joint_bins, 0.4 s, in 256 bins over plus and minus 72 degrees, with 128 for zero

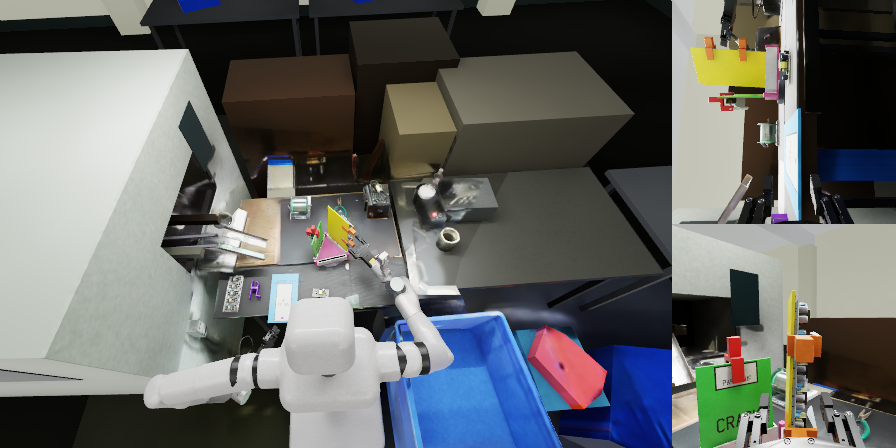R joints 8 32 -28 -82 39 -29 22, 518 -129 174, 74 62 26, 64 -77 0, 49. L joints 16 70 75 -98 38 19 72, 197 232 15, 85 -52 -4, -7 -4 -100, 37. Camera -110 -30 1330, 53 -2 -85, -6 -100 -2

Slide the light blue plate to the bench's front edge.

128 128 128 128 128 128 128 181 128 124 126 136 133 128 130 132
